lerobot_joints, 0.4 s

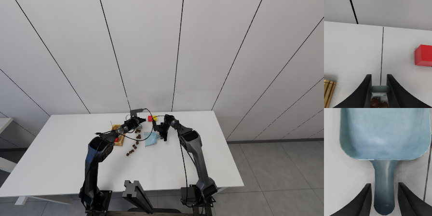R joints 23 134 -99 18 57 -85, 411 -77 34, -4 26 -96, 99 14 0, 33. L joints -27 122 -89 48 32 -70, 520 125 120, 68 8 -73, 11 -99 0, 18. Camera -119 -59 967, 67 -3 -74, -4 -100 0
{"right_j1.pos": 22.9, "right_j2.pos": 134.4, "right_j3.pos": -98.8, "right_j4.pos": 17.6, "right_j5.pos": 57.5, "right_j6.pos": -85.3, "right_grip.pos": 33, "left_j1.pos": -27.1, "left_j2.pos": 122.5, "left_j3.pos": -88.9, "left_j4.pos": 48.3, "left_j5.pos": 32.1, "left_j6.pos": -69.6, "left_grip.pos": 18}

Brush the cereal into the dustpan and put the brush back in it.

{"right_j1.pos": 22.9, "right_j2.pos": 134.4, "right_j3.pos": -98.8, "right_j4.pos": 17.6, "right_j5.pos": 57.4, "right_j6.pos": -85.3, "right_grip.pos": 0, "left_j1.pos": -31.2, "left_j2.pos": 115.4, "left_j3.pos": -75.9, "left_j4.pos": 56.1, "left_j5.pos": 31.4, "left_j6.pos": -81.3, "left_grip.pos": 0}
